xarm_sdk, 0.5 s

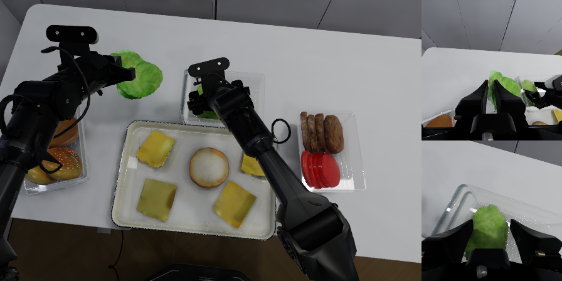R 523 37 41, 51 21 -83, 38 -93 0, 78. L 501 245 186, 74 -9 -67, -2 -99 11, 13. Camera 156 11 759, 33 3 -95, 11 -99 1
right.set_servo_cartesian([523.1, 37.0, 40.8, 179.7, -33.5, 22.5])
right.set_gripper_position(665)
left.set_servo_cartesian([500.9, 245.2, 186.4, 170.5, -47.5, 5.8])
left.set_gripper_position(111)

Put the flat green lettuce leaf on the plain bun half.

right.set_servo_cartesian([526.5, 25.0, 39.7, 179.9, -32.8, 22.4])
right.set_gripper_position(658)
left.set_gripper_position(64)
